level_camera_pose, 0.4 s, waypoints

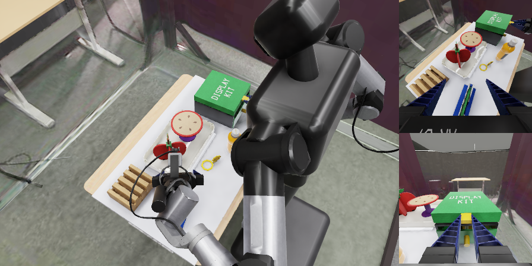R 213 1050 874, -88 5 48, 48 0 88, 26. L -72 971 475, -4 64 77, 100 0 5, 103. Camera 1182, 0 84 55, 100 0 0
R553762468412505548548500588026 L482743369496564577600500505103

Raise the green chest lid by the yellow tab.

R546742472412503548548500588022
